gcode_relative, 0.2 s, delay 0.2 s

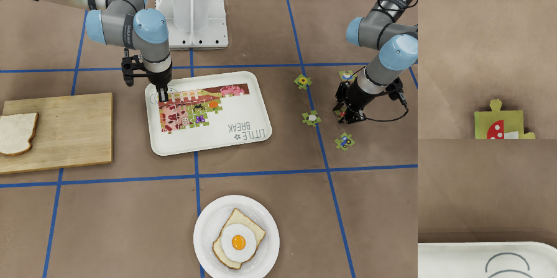R 332 -104 17, 0 -1 -100, -99 -10 0, 0. L 424 473 15, 0 0 -100, 99 11 0, 45. Camera 852 -40 828, -41 8 -91, 8 100 5

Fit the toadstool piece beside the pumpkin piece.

T1 G91 G1 X0.0 Y0.0 Z0.0 A0.0 B0.0 C0.0 S0.1
T2 G91 G1 X0.1 Y0.0 Z20.3 A0.0 B0.0 C-8.1 S34.4
